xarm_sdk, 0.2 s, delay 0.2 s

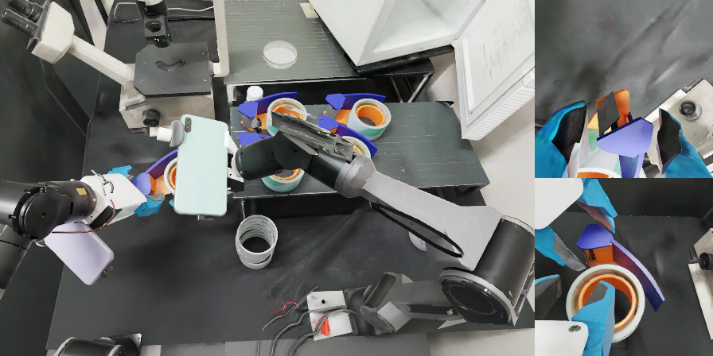R 276 96 168, 26 69 -68, 96 -18 20, 44. L 302 175 140, 48 -13 -87, 71 64 30, 55. Camera -3 5 714, 45 -14 -88, -18 -98 7
right.set_servo_cartesian([276.2, 95.6, 168.2, 163.8, -45.2, 91.3])
right.set_gripper_position(272)
left.set_servo_cartesian([301.9, 175.3, 140.3, 160.9, 23.6, 123.9])
left.set_gripper_position(341)

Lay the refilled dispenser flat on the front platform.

right.set_servo_cartesian([275.1, 93.0, 145.4, 167.8, -43.5, 88.3])
left.set_servo_cartesian([301.8, 175.2, 140.3, 160.8, 23.6, 123.9])
left.set_gripper_position(152)
